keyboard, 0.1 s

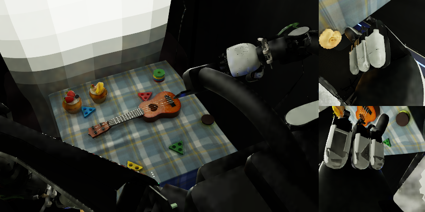R 254 708 798, 0 100 0, 100 0 -3, 56, tips 40 115 72, 44 38 85, 26 79 3, 39 82 -12, 57 74 -22. L -202 841 427, 0 100 0, 100 0 -3, 52, tips 22 -111 82, 23 -38 89, 19 -76 14, 35 -75 4, 52 -75 -7. Camera 857, 0 73 69, 100 0 0

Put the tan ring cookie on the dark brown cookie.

R> z5 L> d1 s3 e4 z6
